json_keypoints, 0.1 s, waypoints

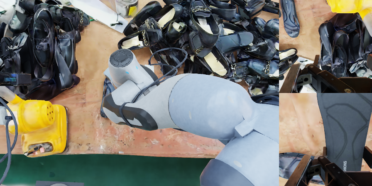R 406 37 95, 1 -3 -100, -100 -6 -1, 67. L 345 364 387, 46 0 -89, -3 100 -1, 87. Camera 69 -18 952, 40 2 -92, 4 -100 0
{"right": {"points": [404.7, 41.0, 215.3, 449.9, 39.7, 95.9, 362.9, 34.2, 94.9]}, "left": {"points": [290.6, 363.0, 493.9, 344.0, 417.2, 386.7, 346.8, 310.0, 387.6]}}

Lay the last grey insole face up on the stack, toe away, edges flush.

{"right": {"points": [420.0, 77.6, 215.3, 449.4, 85.0, 94.8, 390.3, 60.1, 96.0]}, "left": {"points": [291.3, 363.4, 494.0, 344.4, 417.3, 386.4, 347.0, 309.6, 387.7]}}
